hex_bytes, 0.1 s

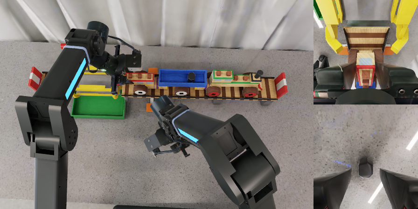R 51 819 162, 1 100 0, 45 -1 -89, 47. L -96 715 346, 52 85 -2, 3 0 100, 31. Camera 845, -1 94 33, 100 1 0

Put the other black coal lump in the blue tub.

8007FF8228008008006D0800800800800800800FFF
